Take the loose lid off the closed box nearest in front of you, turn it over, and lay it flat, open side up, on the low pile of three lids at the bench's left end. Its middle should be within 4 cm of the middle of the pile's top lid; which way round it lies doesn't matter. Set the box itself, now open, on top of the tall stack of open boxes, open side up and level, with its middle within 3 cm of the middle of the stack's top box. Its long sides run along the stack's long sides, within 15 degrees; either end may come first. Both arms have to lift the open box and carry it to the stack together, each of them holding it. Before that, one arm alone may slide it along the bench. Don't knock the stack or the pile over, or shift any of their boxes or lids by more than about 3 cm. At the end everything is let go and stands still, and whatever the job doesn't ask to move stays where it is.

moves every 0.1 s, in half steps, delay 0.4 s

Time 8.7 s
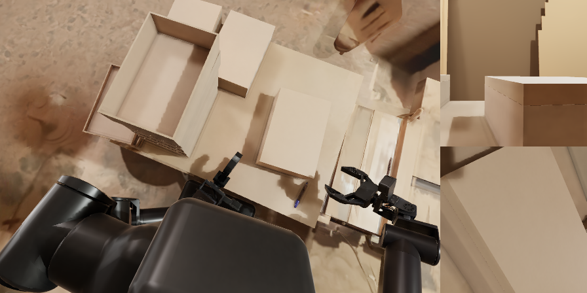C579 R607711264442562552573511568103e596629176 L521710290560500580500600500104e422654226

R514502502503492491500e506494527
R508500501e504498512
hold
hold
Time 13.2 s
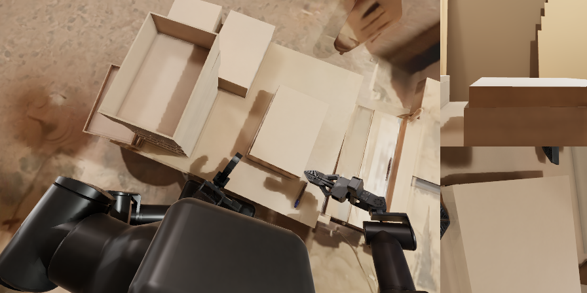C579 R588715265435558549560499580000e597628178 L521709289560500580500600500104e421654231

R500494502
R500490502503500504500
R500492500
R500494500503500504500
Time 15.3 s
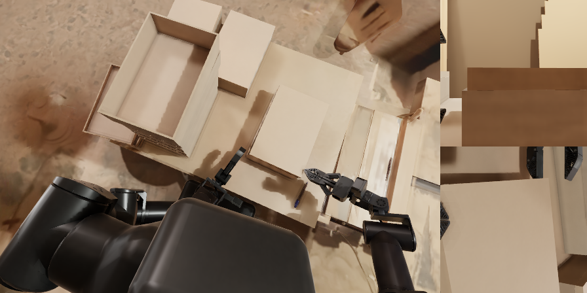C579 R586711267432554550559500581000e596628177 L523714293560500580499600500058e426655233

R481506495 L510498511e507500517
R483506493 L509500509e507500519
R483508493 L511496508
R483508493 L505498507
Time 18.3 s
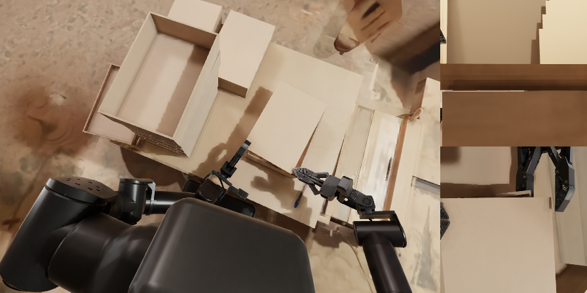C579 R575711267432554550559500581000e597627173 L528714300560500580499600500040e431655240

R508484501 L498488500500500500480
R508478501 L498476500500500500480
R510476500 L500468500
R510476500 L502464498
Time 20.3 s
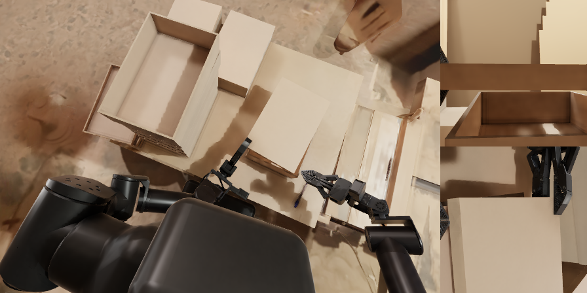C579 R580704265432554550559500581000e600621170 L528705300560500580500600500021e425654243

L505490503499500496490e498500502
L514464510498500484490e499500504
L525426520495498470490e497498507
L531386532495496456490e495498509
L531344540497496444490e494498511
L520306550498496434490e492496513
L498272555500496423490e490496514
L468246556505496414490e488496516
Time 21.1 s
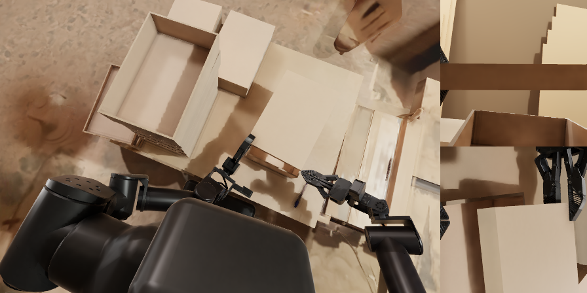C579 R580704265432554550559500581000e600621170 L532692303558491581519598497021e424654244

L432232547508496412490e486494516
L400228536512498411490e486494516
L369236518516500410490e486494516
L346260500519500412490e486494516
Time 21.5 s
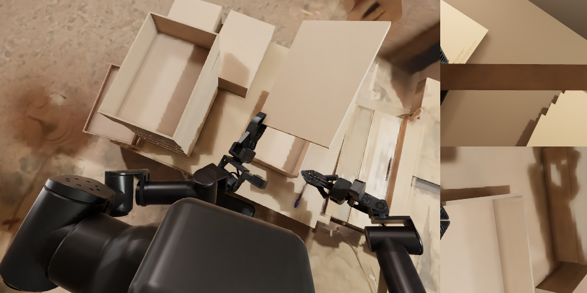C579 R580704265432554550559500581000e600621170 L530639315539458582574568499021e422653247

L335292483520502418490e488494514
L338324471519504426490e488494514
L351362465519506438490e490494512
L377398463517506451490e491496509
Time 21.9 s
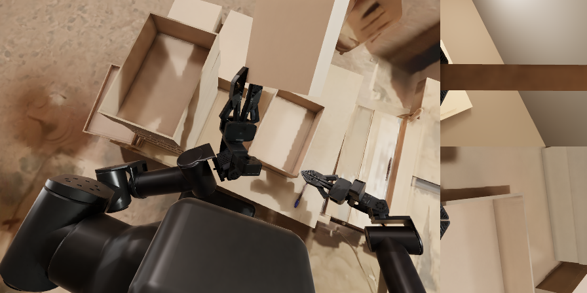C579 R580704265432554550559500581000e600621170 L507592318507436577599516504021e420652250

L408434470511504464490e493496507
L449464482507504481490e496498503
L485486494503502493490e498500500
L504500501
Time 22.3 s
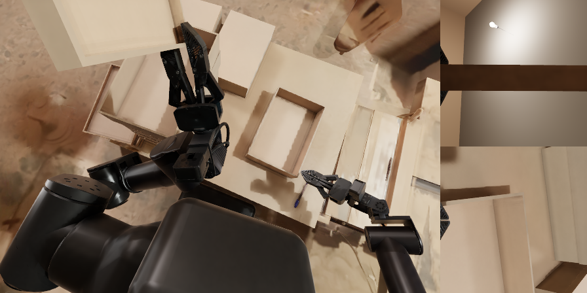C579 R580704265432554550559500581000e600621170 L475562311476431568595468500021e418651252

L509504503
L507502503
L507502503
L507502503
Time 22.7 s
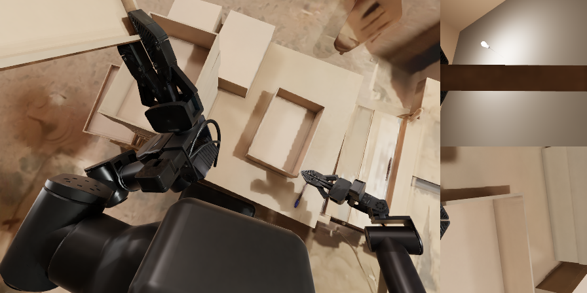C579 R580704265432554550559500581000e600621170 L468557308470431566591459498021e417651253

L506502501
L504502501
hold
hold
hold
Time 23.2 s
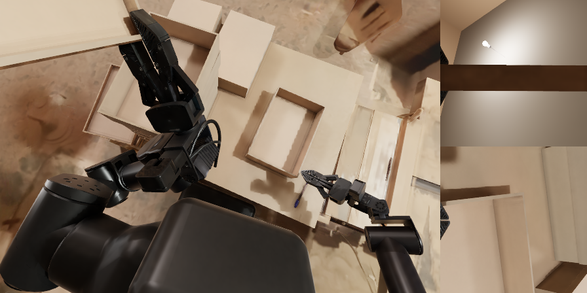C579 R580704265432554550559500581000e600621170 L468557308471431566591459498021e418651253

hold
L502502502500502500490e496500499
L505506509496506501490e495500493
L507510519494510503490e492500485
L508516527492514501490e487502480
L509522533488518502490e486502474
L512528539486522500490e483502466
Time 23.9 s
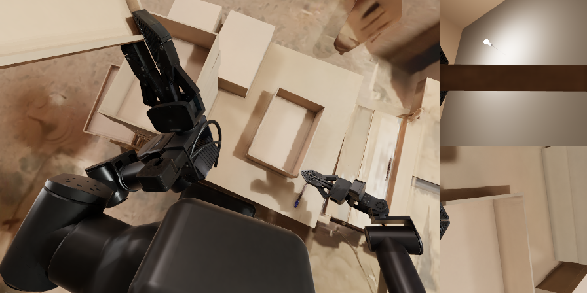C579 R580704265432554550559500581000e600621170 L470558310474432569592460495021e417651252

L506534540486524498490e482500460
L502538540485526496490e477498455
L496542539485526492490e476496451
L487542536484528488490e476494447
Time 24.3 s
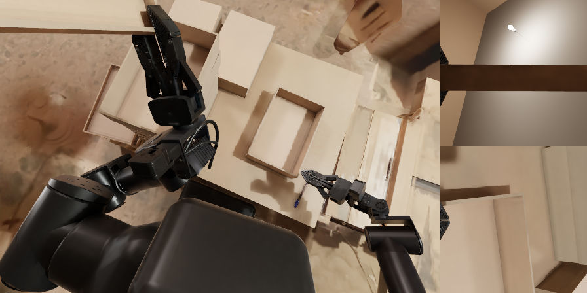C579 R580704265432554550559500581000e600621170 L473563317486438577590460484021e414651246

L477542536486526486490e471490444
L460538531487524484490e470486440
L448536528489522480490e468484438
L431534523490516477490e468480438
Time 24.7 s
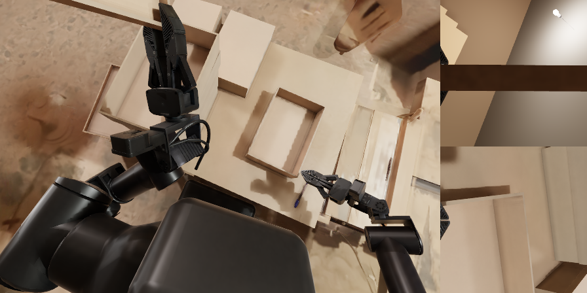C579 R580704265432554550559500581000e600621170 L474571325501448585582451470021e409650237

L418530519492512475490e468476438
L403528515496508472490e468470438
L388522509498502472490e468466438
L376522507498498474490e468462438
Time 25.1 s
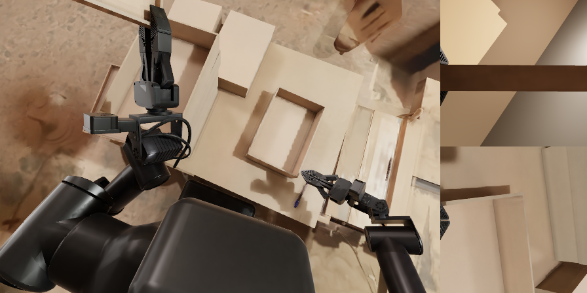C579 R580704265432554550559500581000e600621170 L465578331507453588569438461021e404647227

L368518498503494477490e468458440
L361514489505488479490e469456446
L360514485503484481490e472456450
L361512479503482483490e474454453
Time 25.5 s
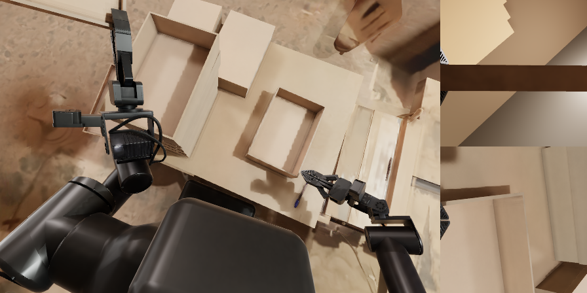C579 R580704265432554550559500581000e600621170 L444583334502454589552424460021e398641215

L366506472506480487490e477454457
L373502467505480491490e478454461
L385500465505480493490e480454465
L397496462505480495490e483458470
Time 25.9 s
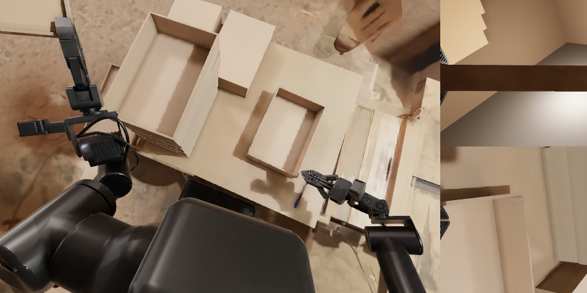C579 R580704265432554550559500581000e600621170 L415586331485453587542417462021e393633205

L411494463506482497490e486464476
L426492467504484499490e489468480
L443490472502488502490e489472483
L460490478502490502490e492480489
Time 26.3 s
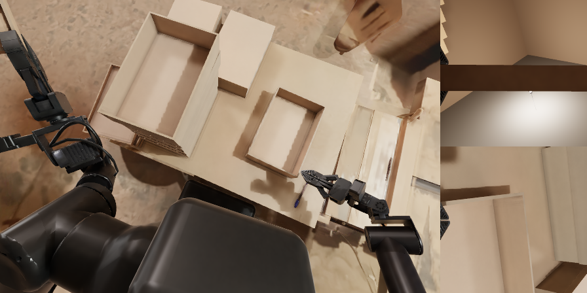C579 R580704265432554550559500581000e600621170 L390587325469451582541416465021e389625198

L477490485502494502490e495488495
L493494495e498496498
L500492498
L502492500
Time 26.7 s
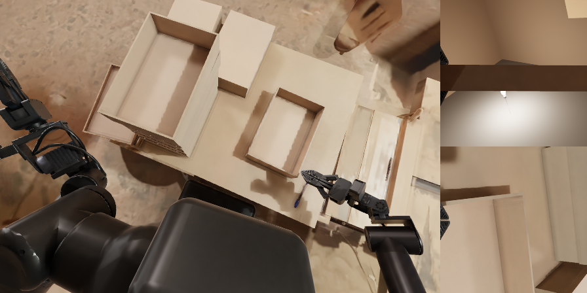C579 R580704265432554550559500581000e600621170 L377587319461450577543416468021e387619195

L502494500
L502494500
L502494498
L502494500
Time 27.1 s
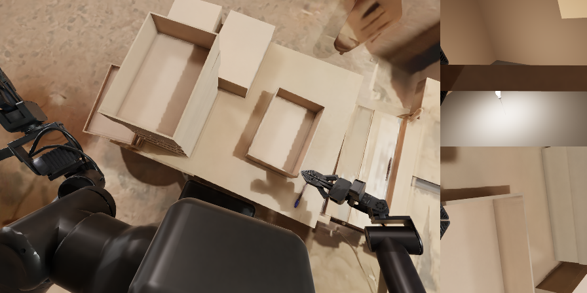C579 R580704265432554550559500581000e600621170 L376587319461450577544416468021e387618194

L500496500
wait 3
L503502504500502502490e500500500
L508512513497504507490e500502502
L514532524494506511490e502506502
L519550533490510516490e505510505
L525570543487512520490e505512505
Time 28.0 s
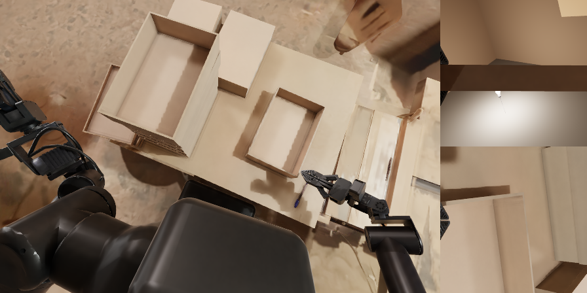C579 R580704265432554550559500581000e600621170 L376586319461449577544416467021e387619194

L524592547485514521490e507516507
L526614549483520521490e507518509
L524636547479522520490e509518509
L516654538474522516490e509520509
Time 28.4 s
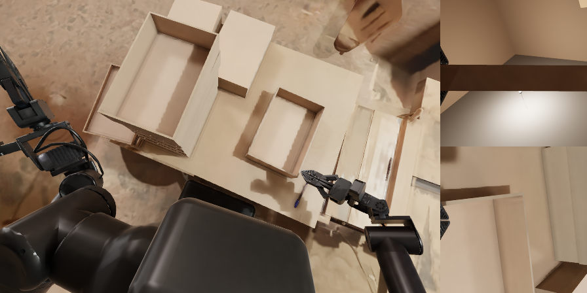C579 R580704265432554550559500581000e600621170 L382597327476451584552421469021e387620195

L514666526474524512490e511520508
L508676511473526506490e512522510
L501684494470526501490e512522512
L494682477469524495490e512520512
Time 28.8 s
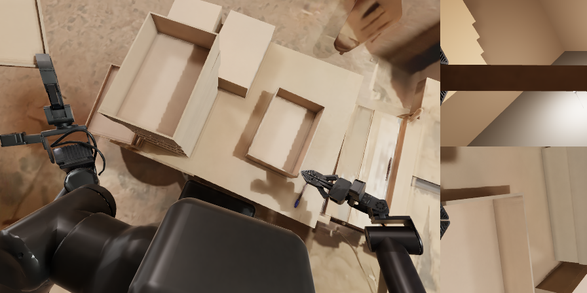C579 R580704265432554550559500581000e600621170 L389622336496461592557424470021e388623197

L492674459470522489490e512522512
L489662445473520482490e512522514
L488648433474516476490e512522514
L487630427475512471490e512520514
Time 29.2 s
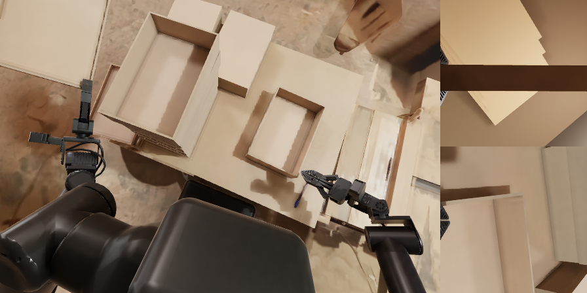C579 R580704265432554550559500581000e600621170 L392659335518481597552419474021e390627199

L488608423477508469490e512518512
L486588425481504469490e510516513
L487570429485500470490e510516513
L488556437485498470490e510514511
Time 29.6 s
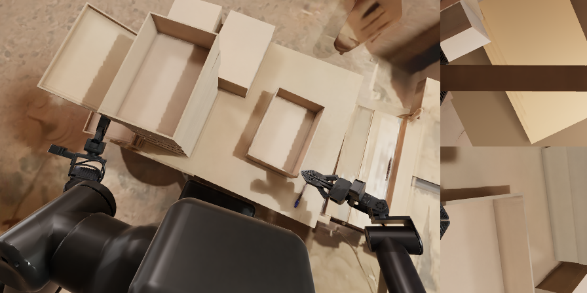C579 R580704265432554550559500581000e600621170 L392690321531496595534407484021e392631202

L491544445488496474490e509512509
L489528457493496479490e507510507
L493518469495496483490e505508507
L496510485496496490490e503504504
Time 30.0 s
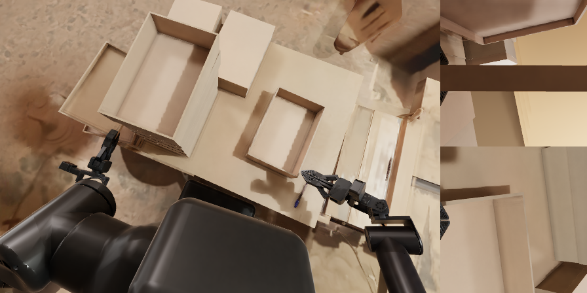C579 R580704265432554550559500581000e600621170 L391706304534501594511401497021e394634205

L497504494e502502502
L501502496
L499502496
hold
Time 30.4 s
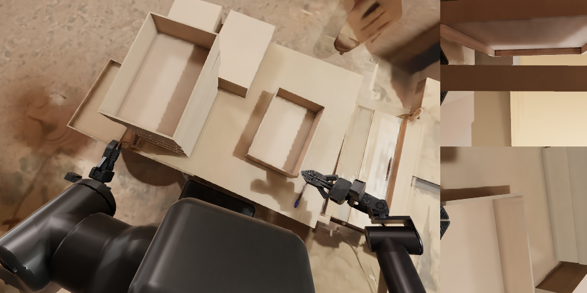C579 R580704265432554550559500581000e600621170 L389709299532501595502400500021e395635205

hold
R492504501502496500534 L504510497500496498490
R482508503502492502534 L507518495
R478510503500490502528 L512520496502496498490
R483510505500492500510 L510518498502496500490
R485508506500494500500 L510516498500496500490
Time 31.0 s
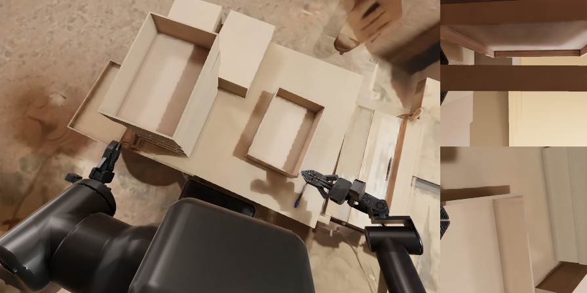C579 R579704265432554549558499581007e600622171 L390710299532501595501400501021e396636206

R485508504500494502500 L510514498
R488506502 L508512499500498498490
R490506502500496500500 L506508499
R490506502500494500500 L504508499e493498507
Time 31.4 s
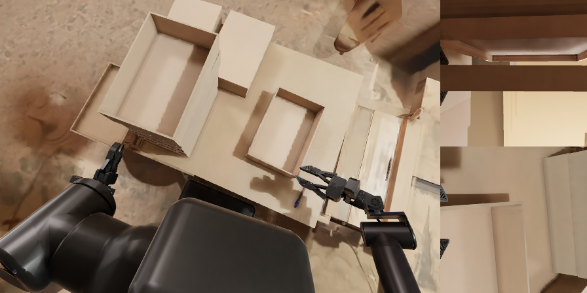C579 R575707266428553545553499585034e598625173 L391714298529500596501400500021e398638207

R490506502 L504508499e491498507
R490506502500496500500 L506508499
R492504501 L500506500
R492502503500496502500 L500504502
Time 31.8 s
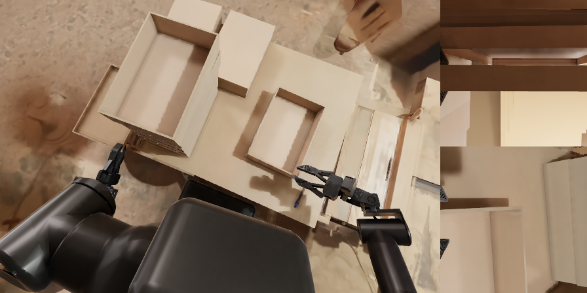C579 R573708266427553543550499586034e597627175 L392715298527500596500400500021e398639208

R492504499 L500502502
R492506501 L502504502
R494504501500496500500 L500504502
R492504501 L502504502
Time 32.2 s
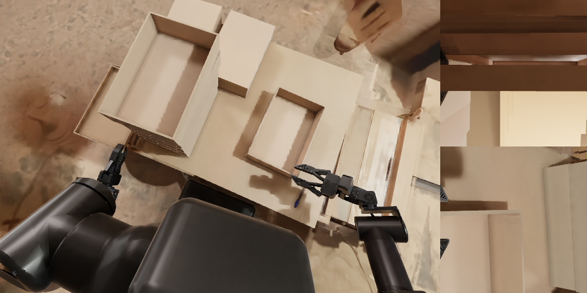C579 R572708266425552541548500588034e597628176 L392716297528500596500400500021e398639209

R494504501 L502504502
R492504501500496500500 L502504502
R492504501 L500504502e491496505
R492504501 L501502504e491496505
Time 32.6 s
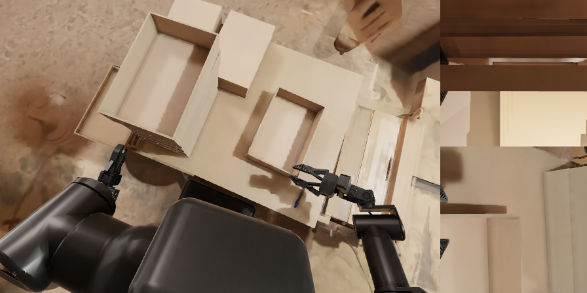C579 R570709267424552540546500589034e596629178 L392717297528500596500400500021e398640210

R494506499500496500500 L504506499
R496504501 L502504498
hold
hold
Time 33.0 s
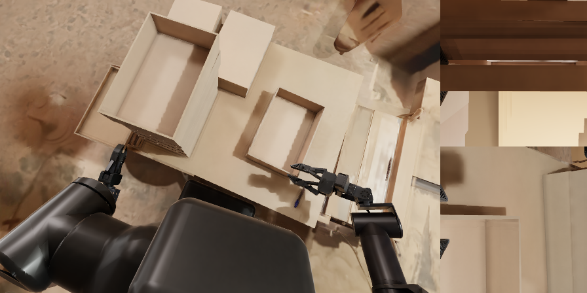C579 R569710267424552539545500589034e595630179 L392718298528500596500400500021e398640211

hold
hold
hold
L500500502500500500514
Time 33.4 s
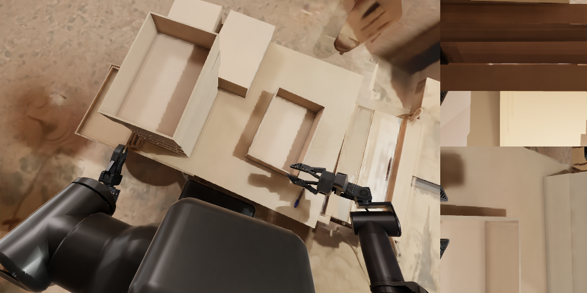C579 R568710267423552538544499590034e595631180 L393718297528500596500400500021e397640211

L500500500500500500514
L500500498500500500512
L499502496498500500506
L496504485
L492504473
L491504469
L493504471
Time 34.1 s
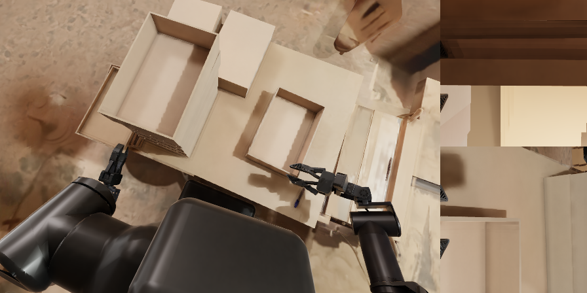C579 R568710267423552538544500590034e595631180 L393718298528500596500400500034e397640211

L496506472
L496506474
L496506476
L499504478
